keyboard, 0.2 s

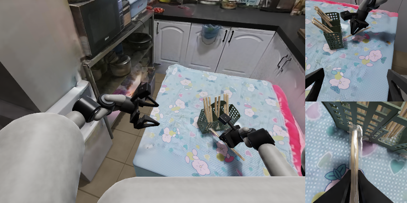R 349 666 399, -27 87 42, 82 -2 57, 10. L 14 443 368, 89 45 1, 0 0 -100, 89. Base. Camera 725, 0 71 70, 100 0 0

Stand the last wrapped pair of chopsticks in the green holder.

R> d8 r23 w10 i4 e1 j1 x6
